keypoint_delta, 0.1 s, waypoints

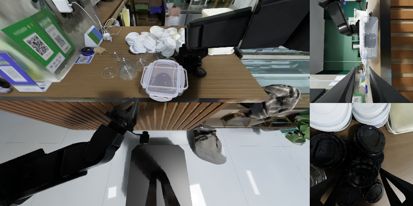R 211 308 468, 33 90 30, 94 -29 -16, 88. L -72 267 154, 45 0 89, 0 100 -1, 31. Base. Camera 338, -1 87 50, 100 1 0

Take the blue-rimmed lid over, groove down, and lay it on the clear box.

R500499500508498498491504501 L500501500500505501500496501 B500500500
